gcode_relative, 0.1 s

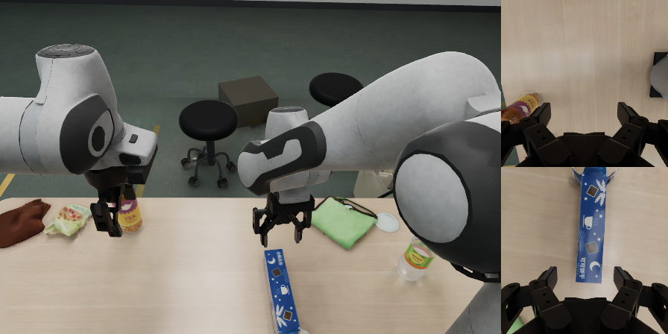R 399 -82 130, -29 -4 -96, -21 98 2, 72. L 324 242 302, -2 -2 -100, -100 1 2, 85. Camera -98 5 839, 73 -1 -69, 2 -100 3

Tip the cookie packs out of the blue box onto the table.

T1 G91 G1 X0.6 Y1.5 Z-1.6 A-0.1 B0.1 C-0.9 S72.0
